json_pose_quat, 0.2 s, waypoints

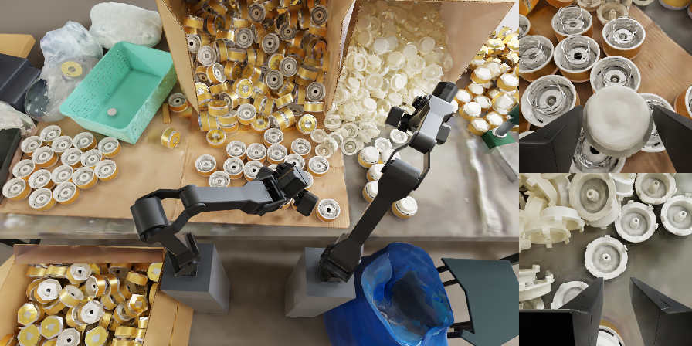R 458 -491 97, 42 -16 -89, -39 -92 -2, 21. L 230 -92 94, 59 -38 -71, -53 -85 0, 56. Camera -196 4 940, 48 1 -88, 4 -100 1
{"right": {"position": [0.458, -0.491, 0.097], "rotation": [0.037, 0.952, -0.197, 0.230], "gripper": 0.021}, "left": {"position": [0.230, -0.092, 0.094], "rotation": [0.107, 0.889, -0.257, 0.363], "gripper": 0.056}}

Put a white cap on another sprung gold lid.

{"right": {"position": [0.457, -0.499, 0.089], "rotation": [0.047, 0.955, -0.186, 0.225]}, "left": {"gripper": 0.053}}
